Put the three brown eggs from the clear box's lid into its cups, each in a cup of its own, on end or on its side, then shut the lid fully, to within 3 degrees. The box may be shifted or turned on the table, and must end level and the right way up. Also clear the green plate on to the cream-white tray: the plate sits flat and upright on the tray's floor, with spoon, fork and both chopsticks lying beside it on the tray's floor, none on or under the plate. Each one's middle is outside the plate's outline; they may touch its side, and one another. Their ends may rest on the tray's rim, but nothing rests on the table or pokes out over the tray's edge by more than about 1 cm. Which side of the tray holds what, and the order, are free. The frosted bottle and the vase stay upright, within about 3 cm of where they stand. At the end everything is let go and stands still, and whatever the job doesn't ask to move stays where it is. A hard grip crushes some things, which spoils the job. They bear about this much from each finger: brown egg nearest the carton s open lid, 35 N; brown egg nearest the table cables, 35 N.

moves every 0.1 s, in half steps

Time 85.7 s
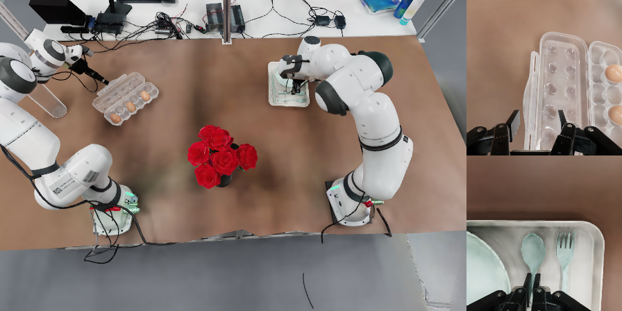C566 R589787475501600500496500400007e594651379 L339772477548588506572465440055e334654372

R500498494 L499498496
R500498494 L498498494
R500498494 L498498494
R500498494 L498498494
R500498494 L498498494
R500498494 L498498494
R501498496 L498498494
R499496496 L498498494
R499496496 L498498494
R499496496 L498500494
R499496498 L498502494
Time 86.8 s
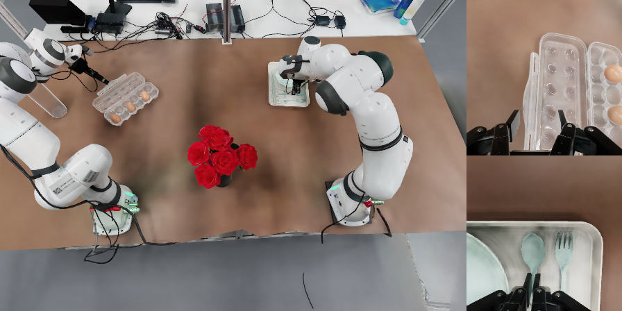C566 R590787474501600499496499400007e594651379 L339771477548588506572465440055e334653372

R499496498 L498504494
L498504494
L498504494
L498504494
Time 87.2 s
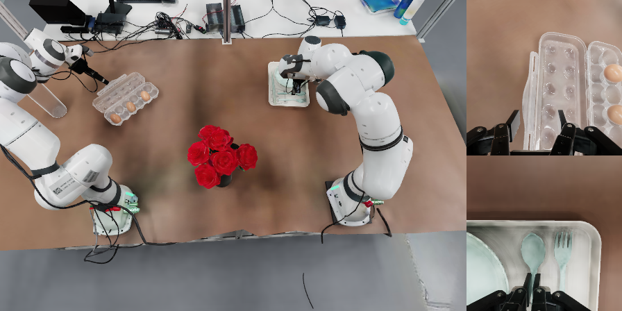C566 R589787474500600499496499400007e594650379 L339771477547588506572465440055e334653372

hold
hold
hold
hold
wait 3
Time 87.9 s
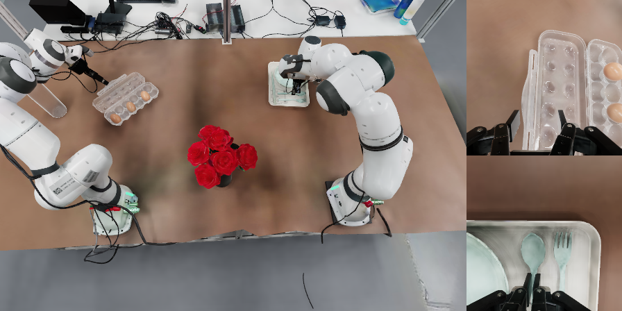C566 R589787474500600499496499400007e594650379 L339771476547588505572465440055e334653372

R501500502502500499516 L506508506500500500534
R501500502502500499516 L511516509500502500534
R501500502502500499516 L520532517500504500533
R501500502502500499506 L528546522500506500521
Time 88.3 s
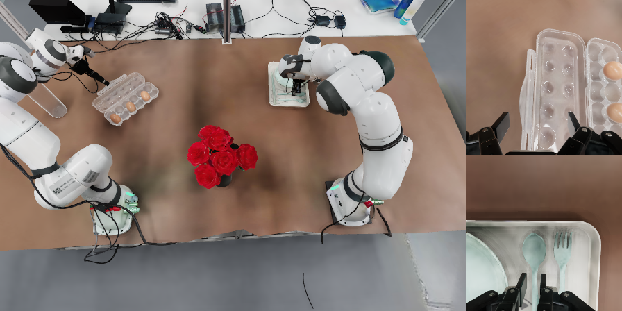C566 R589787474500600499496499400023e594650379 L340772476546588504571466439084e335653372

R501484502 L532556527500506500508
R501466502 L535564529501506497500
R500436500 L529560526
R502412499 L523556524
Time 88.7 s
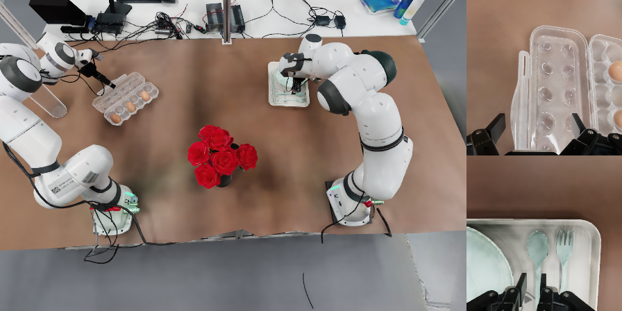C566 R589783475499600501497501400023e595648377 L346779477546589502569466436088e335656375

R504410492 L515546520
R503412491 L510534518
R505424488 L509526516
R507436489 L509522514
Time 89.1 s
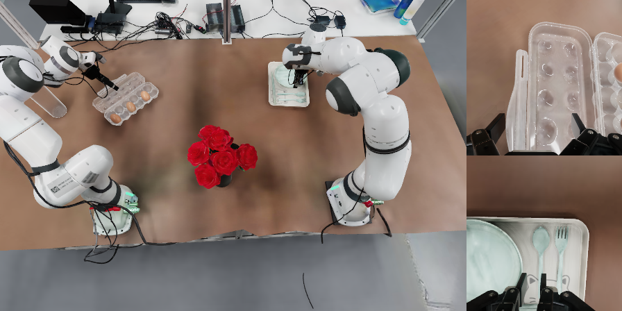C566 R588771476498600501498501400023e599643373 L347783477546589503569466436088e335658377

R507448489 L510520511
R508458491498504494500 L510520511
R508470493498504494500 L507518510
R506474494498502494500 L509518508
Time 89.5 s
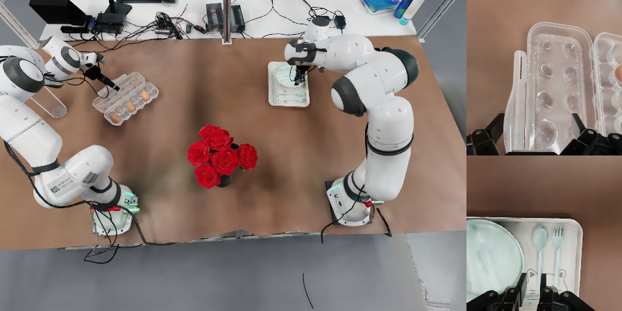C566 R588765475498600500498500400023e601640371 L348784477546589503569466436088e335659377

R507476496498502494500 L509516508
R507474496498504494500 L511516507
R506472498500504494500 L512516505
R506470498501504496500 L512516505
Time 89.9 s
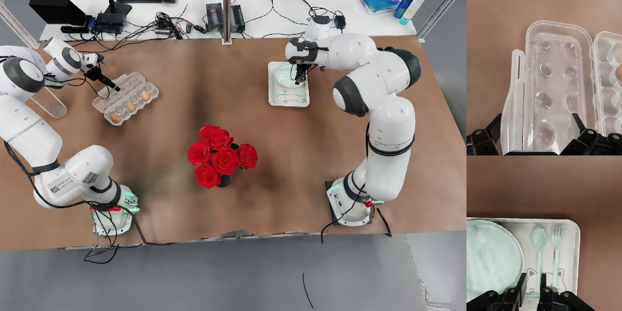C566 R589763475498600500498500400023e602639370 L349785477546589502569466436088e335659377

R504470499 L512514505
R505476496 L511512507
R505482496498504494500 L509510508
R507488496498504494500 L507508510
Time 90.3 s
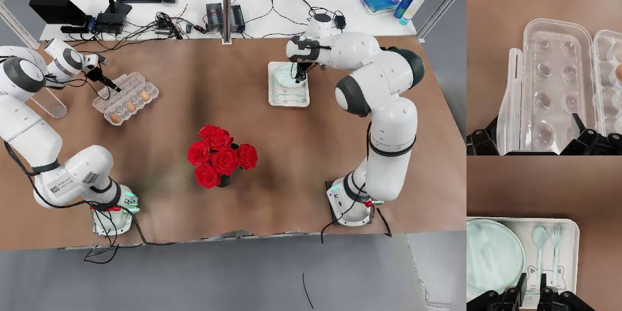C566 R589761475498600500498500400023e603638369 L349786476546589502569466436088e335659377

R506490498498504494500 L507508510
R506492500500504494500 L507506510
R506490500500504494500 L507506508
R504492501 L507506508
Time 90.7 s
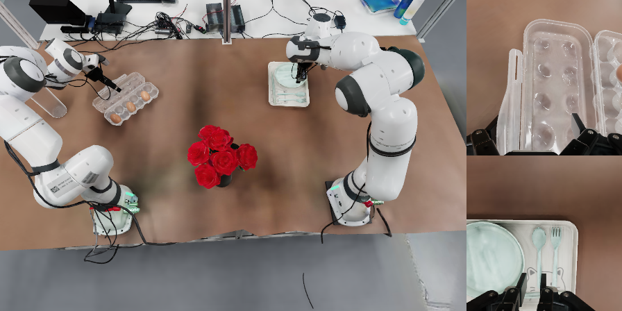C566 R589760474499600500496500400023e603638369 L350786477546589503569466436088e335659378

R500492500 L504506507
R501494502 L502502508
R501496502 L502500506
L500496506
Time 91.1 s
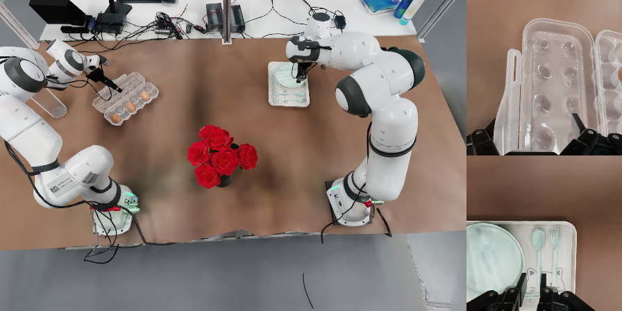C566 R589759474500600500496500400023e603637368 L351787477547588503569466436088e335659378

L498496507
L497496505
L497496503
hold
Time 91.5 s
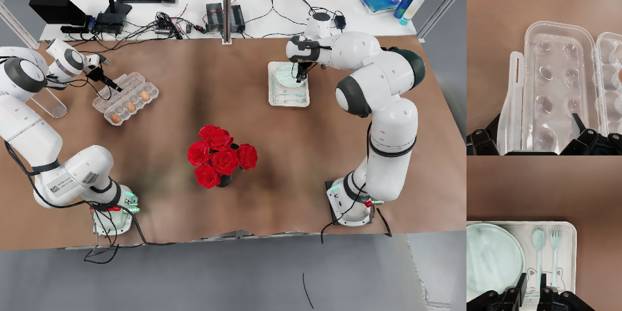C566 R589759474500600500496500400023e603637368 L350787478547588504569466436088e335660378

hold
hold
hold
hold
hold
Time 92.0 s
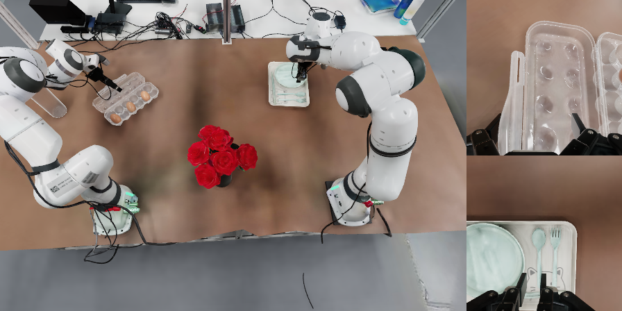C566 R589759474500600500496500400023e603637368 L350787478547588504569466436088e334660378

hold
hold
hold
hold
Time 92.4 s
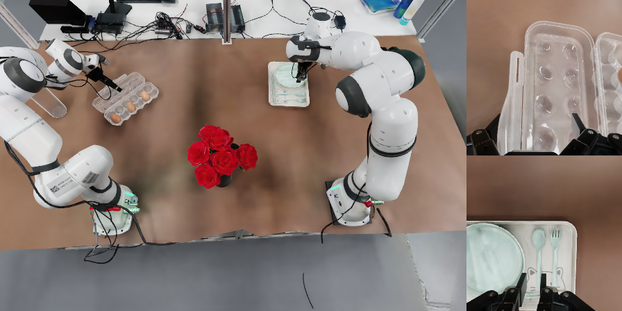C566 R589759474500600500496500400023e603637368 L350786478547588503569465436088e334660378

L502500499500500500478
L502500499500500500478
L500500500500500500478
L502500499500500500493
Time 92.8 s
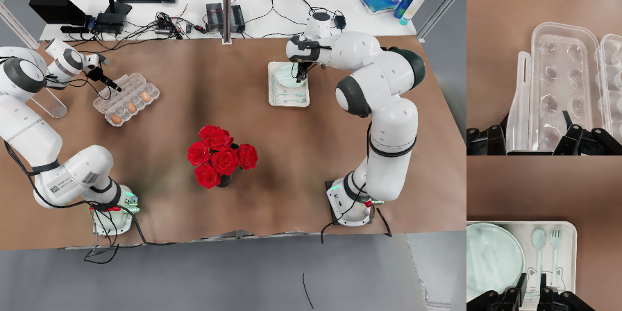C566 R589759474500600500496500400023e603637368 L350786478547588503569466436066e334660378

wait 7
L502492499
L500482500500502500500
L500466500497502499500
L500450500
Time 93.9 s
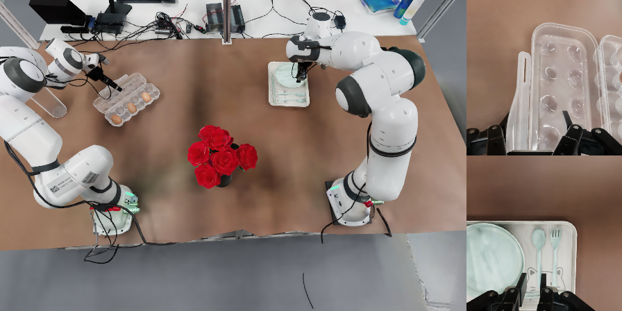C566 R589759474500600500496500400023e603637368 L351785478548588503568465436066e335659378

L499432496497502499500
L499420492497500499500
L501408485495500497500
L503402478
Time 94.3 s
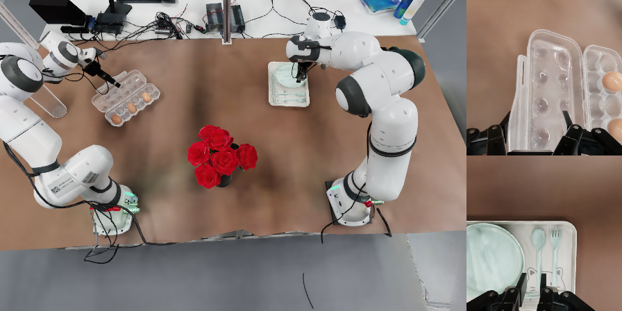C566 R589759474500600500496500400023e603637368 L352776478550586501566462435066e336656376

L509396470495500504500
L514394460494500508500
L525402448497500524500
L532412435499502536500
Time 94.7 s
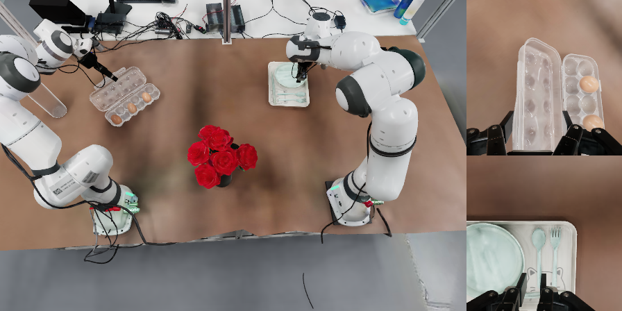C566 R589759474500600500496500400023e603637368 L356762475549587499565463434066e341647371

L535432428505502549500
L530450425509502560500
L526468424515500567500
L523474423518500568500
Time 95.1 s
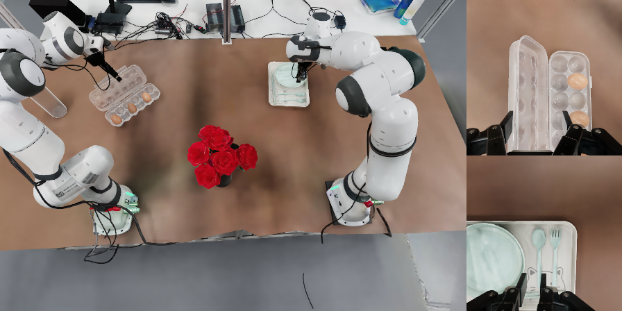C566 R589759474500600500496500400023e603637368 L364754469528596502570481431066e355635361

L523480421522498567500
L522482424523496564500
L520486426525496563500
L523488429527496563500
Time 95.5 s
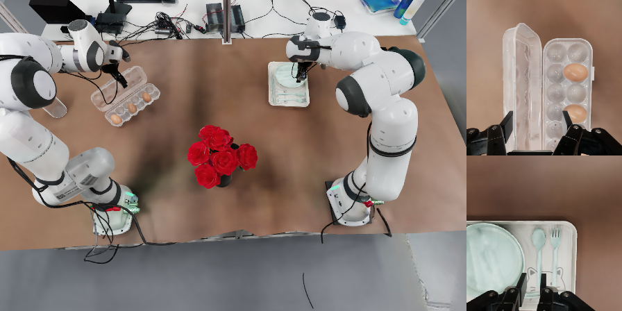C566 R589759474500600500496500400023e603637368 L370754460499599511572509431066e369627351

L525494433530494560500
L530500436531494557500
L531508440530494553500
L534514443529494552500
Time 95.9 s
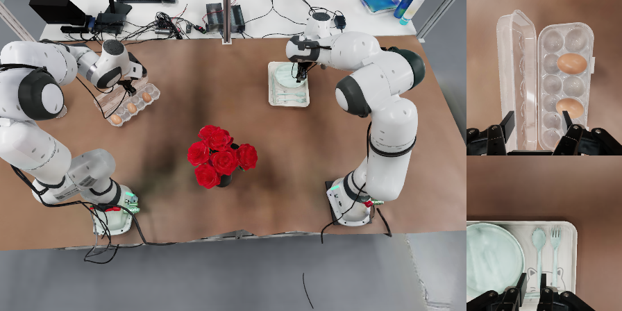C566 R589759474500600500496500400023e603638369 L376756451470593523567537436066e376625345

L530526450525492546500
L526538456520492544500
L520552470514494531500
L520566485510496518500
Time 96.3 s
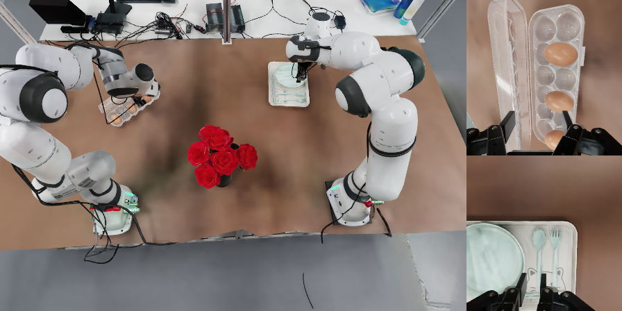C566 R589759474500600500496500400023e603638369 L381761443450582528560556443066e379625346

L515556500506498506500
L510558505
L506552511
L503540516505502503500
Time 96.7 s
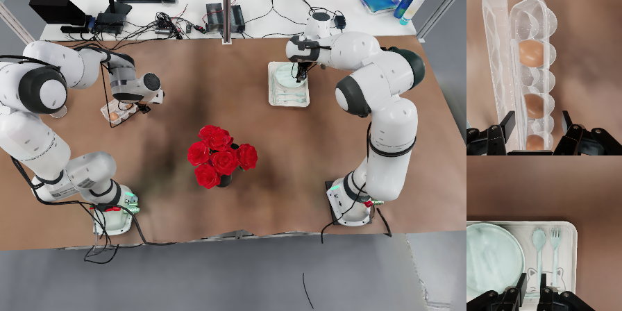C566 R589759474500600500496500400023e603638369 L383770440449581527560557443066e376628354

L508534512507502502500
L512528511507502502500
L514522510507502502500
L511514513507502502500
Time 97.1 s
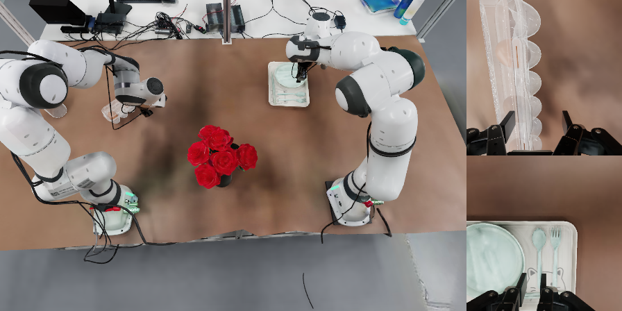C566 R589759474500600500496500400023e603638369 L385774438448581526560556443066e375630358

L511508513509502501500
L511504513509502501500
L512504511509504501500
L513504508509504501500
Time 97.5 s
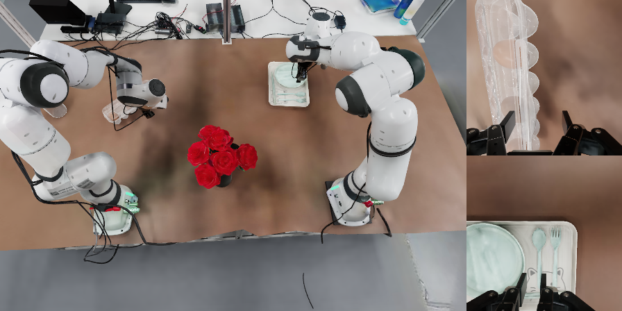C566 R589759474500600500496500400023e603638369 L386775437448581526560556443066e375630359

L513502506507504502500
L509502508507504502500
L506500511507504502500
L502500512509502501500
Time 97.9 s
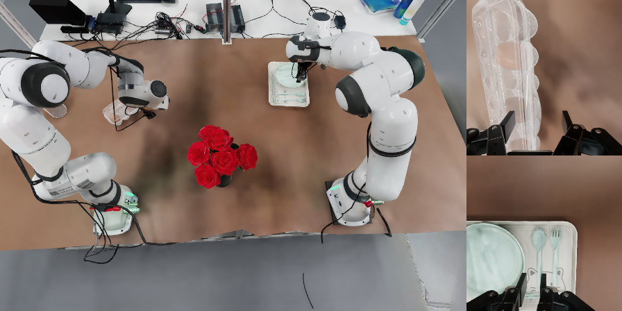C566 R589759474500600500496500400023e603638369 L388776437448581527560556443066e375630359

L500498513509502501500
L500498513507502502500
L500498513507502502500
L499500511507502502500
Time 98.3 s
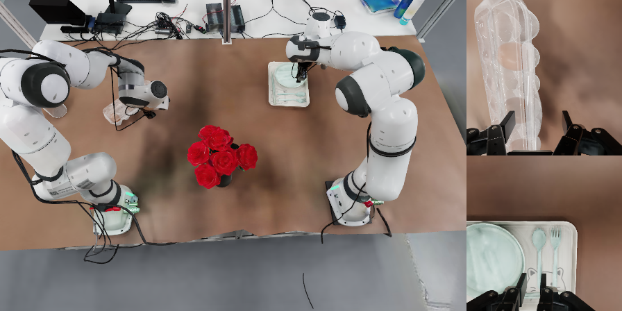C566 R589759474500600500496500400023e603638369 L388776437448581528559558444066e375630359

L501500508
L499502504
hold
hold
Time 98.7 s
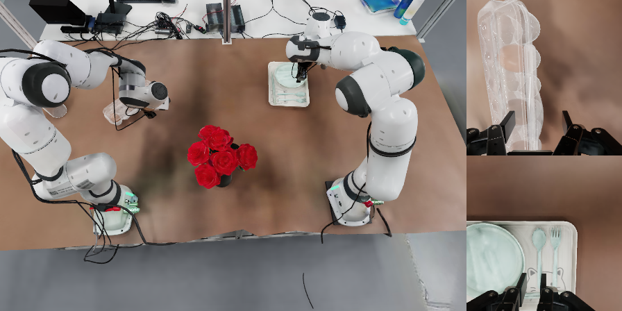C566 R589759474500600500496500400023e603638369 L388776438448580530559559445066e375631360

hold
hold
L500494500496502493500
L500488500491502486500
L500482500487504479500
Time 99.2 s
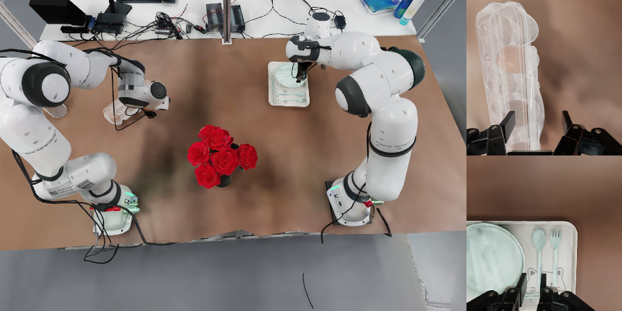C566 R589759474500600500496500400023e603638369 L389777438450582529560557443066e375630360

L497478499488504481500
L492468501487504479500
L491464497484504478500
L490462495483504474500
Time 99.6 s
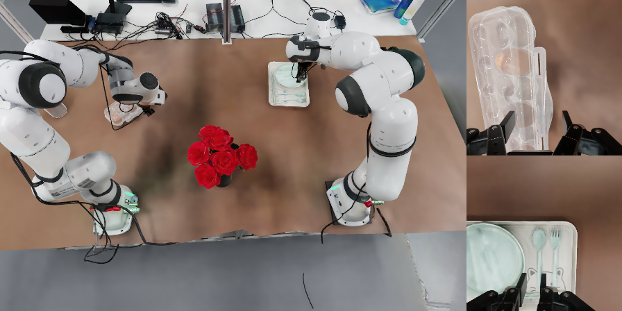C566 R589759474500600500496500400023e603638369 L389775439460589523565545438066e373629357

L489468493488504481500
L487472494493502483500
L489480491493502485500
L491482492491502484500
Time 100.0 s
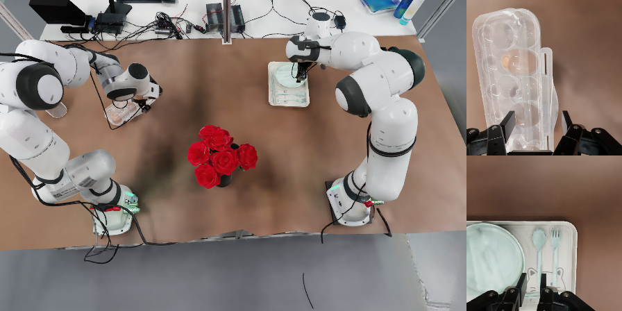C566 R589759474500600500496500400023e603638369 L387773441468593519567536436066e372628354

L488482495491502484500
L485480499493502483500
L486478502494502483500
L489482506495502485500
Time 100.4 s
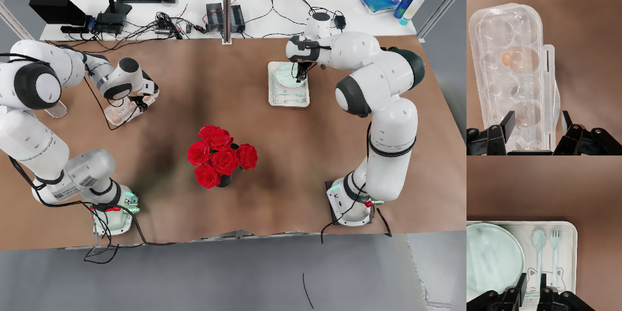C566 R589759474500600500496500400023e603638369 L385773441475596514570528434066e371628354

L490484507495502485500
L492488509495502485500
L497488509496502489500
L499494509499502490500
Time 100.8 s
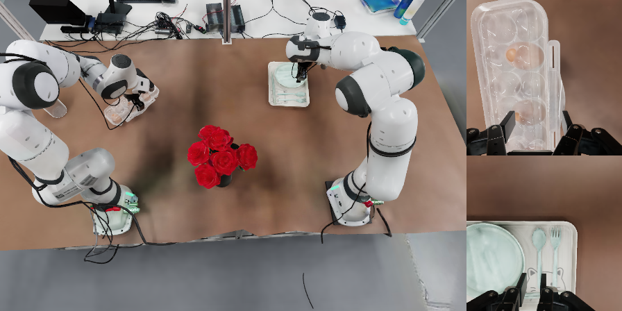C566 R589759474500600500496500400023e603638369 L382773442479597512570523433066e369628354

L505500509499502492500
L509504508499502492500
L509510508499502492500
L509514510500502494500
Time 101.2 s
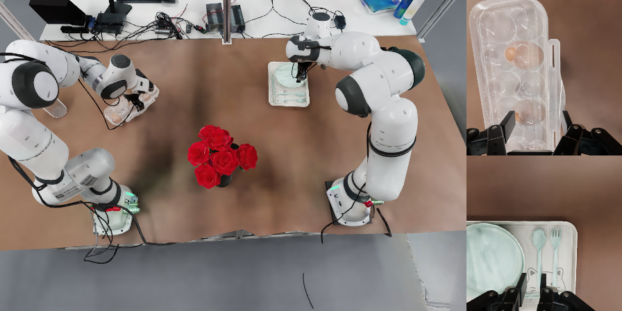C566 R589759474500600500496500400023e603638369 L382774441480597511571522433066e369628354

L506512511502502493500
L506514513503502495500
L507516515
L507512515
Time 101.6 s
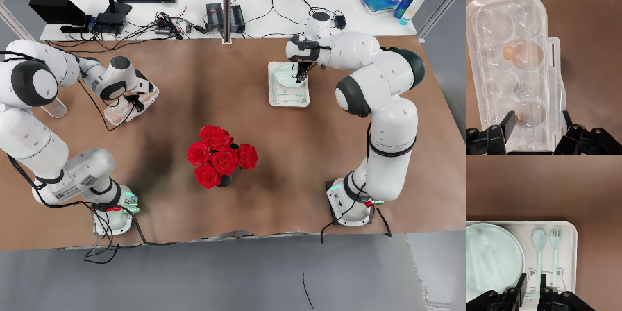C566 R589759474500600500496500400023e603638369 L381775442480597511570522432066e368629356

L500500500500500500500
L500500500
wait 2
L504486501502500499500
L509474501
L520462496508500504500
L529452491512500511500
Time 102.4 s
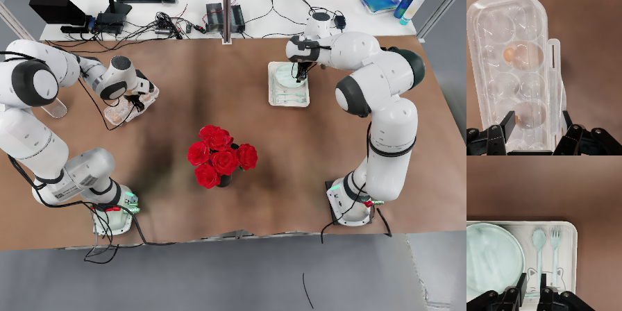C566 R589759474500600500496500400023e603638369 L382775442480597512570523432066e369629355

L537452478519496521500
L539458464523496532500
L526468462518496530500
L521474462518496530500
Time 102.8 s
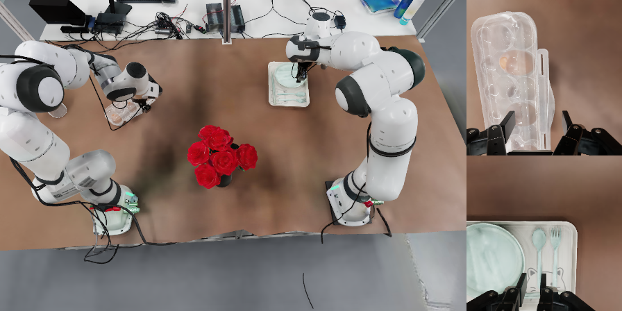C566 R589759474500600500496500400023e603638369 L389772439468593520567537436066e374627352

L512478467517496526500
L507482470516496524500
L508484472513498521500
L507484475512498519500
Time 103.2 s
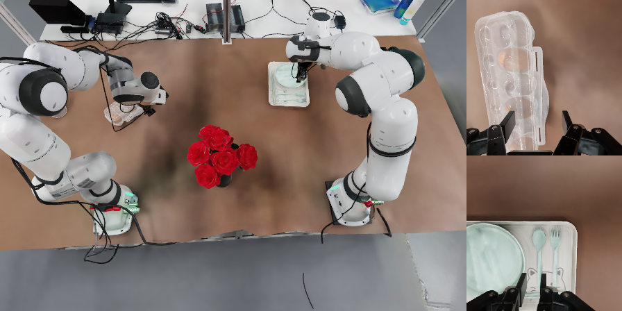C566 R589759474500600500496500400023e603638369 L391771436458587525564548440066e377627351

L507484477512500517500
L508486479509500516500
L510488478509498516500
L508490479509498514500
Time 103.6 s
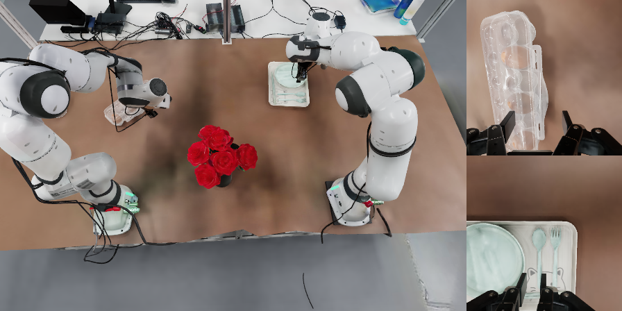C566 R589759474500600500496500400023e603638369 L393770434451582529560556443066e379627351

L507494483505500509500
L504498486
L500500487
L498500488
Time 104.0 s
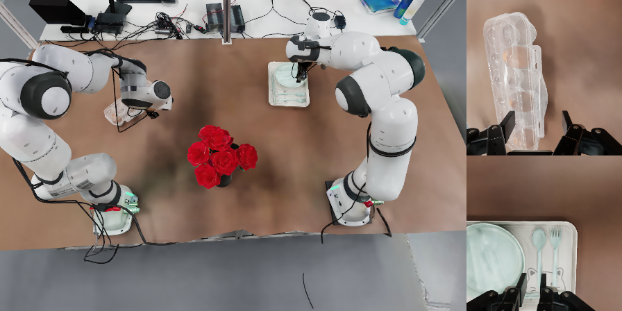C566 R589759474500600500496500400023e603638369 L394770434449581530559558444066e380627351

L498500488
L499498490
L498498492
L497496497
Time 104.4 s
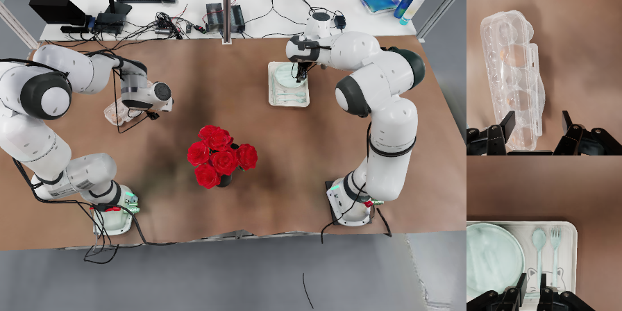C566 R589759474500600500496500400023e603638369 L394770432449580530558558443066e380627351

L496496499
L496494501
L496494501
L498494501
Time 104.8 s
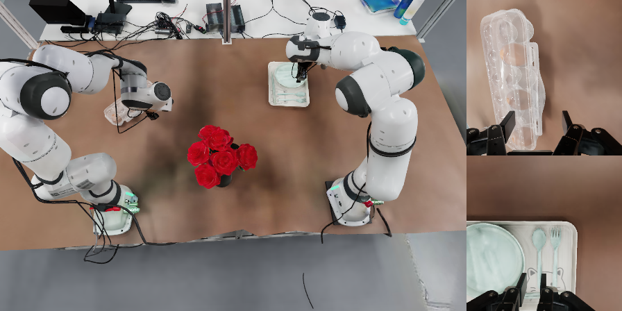C566 R589759474500600500496500400023e603638369 L393770432449580530558558444066e380627351

L498494501
L500496500
hold
hold
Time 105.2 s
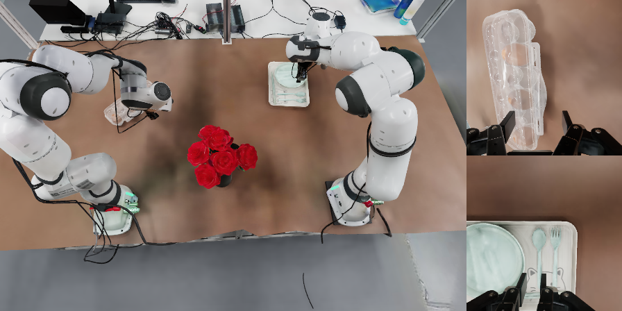C566 R589759474500600500496500400023e603638369 L393770433448580530558559444066e380627350

hold
hold
hold
hold
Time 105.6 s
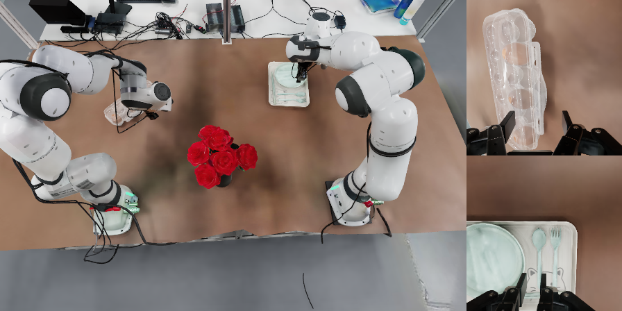C566 R589759474500600500496500400023e603638369 L393769432448580530558559444066e381627350

hold
hold
hold
hold
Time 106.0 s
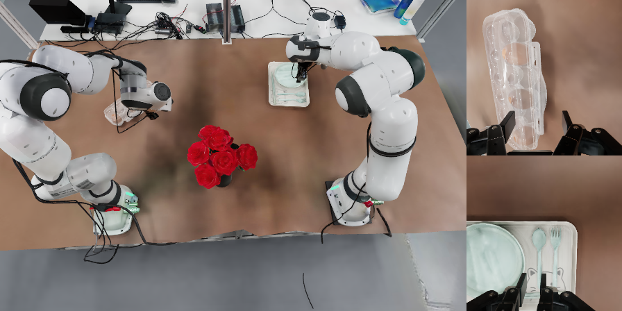C566 R589759474500600500496500400023e603638369 L393769432448580530558559444066e381627350

hold
hold
hold
hold
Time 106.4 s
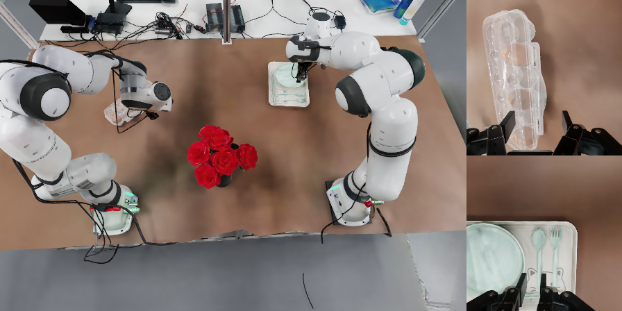C566 R589759474500600500496500400023e603638369 L393769432449580530558559444066e381627350

done
